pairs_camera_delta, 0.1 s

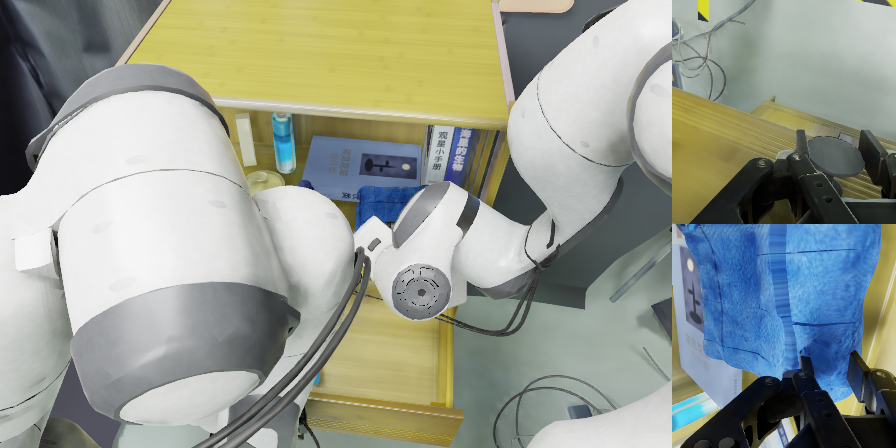R 96 58 939, -1 -6 100, 1 100 6, 30. L -83 360 876, 34 54 77, -94 26 23, 42. Camera 960, 0 -66 -75

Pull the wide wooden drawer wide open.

R: position x=-1 y=+18 z=-19 rotation rx=-0.9 ry=+2.1 rz=+1.4 grip=-30 | L: position x=-3 y=+9 z=-10 rotation rx=-1.0 ry=+0.4 rz=+0.9 grip=+28
